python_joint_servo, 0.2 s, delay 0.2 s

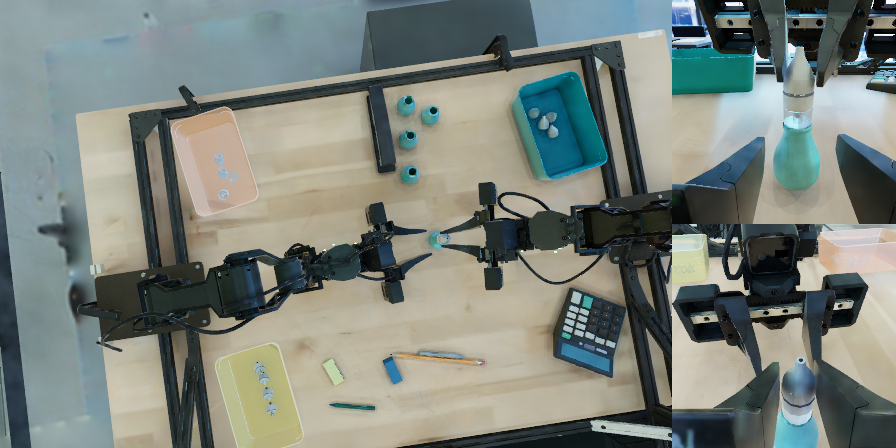R joints -3 93 20 52 1 0, 34 -76 96, 10 92 -37, 99 -10 1, 19. L joints 5 131 41 85 0 2, 30 -31 60, 6 -99 -11, -100 -6 -2, 39. Camera 34 131 1009, 6 -1 -100, -15 -99 0
right.servo_j([-0.054, 1.617, 0.346, 0.901, 0.019, -0.006])
right.gripper.move(0.019)
left.servo_j([0.083, 2.289, 0.707, 1.481, 0.007, 0.032])
left.gripper.move(0.039)

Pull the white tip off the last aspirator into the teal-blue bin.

right.gripper.move(0.006)
left.servo_j([0.089, 2.337, 0.868, 1.368, 0.013, 0.031])
left.gripper.move(0.040)
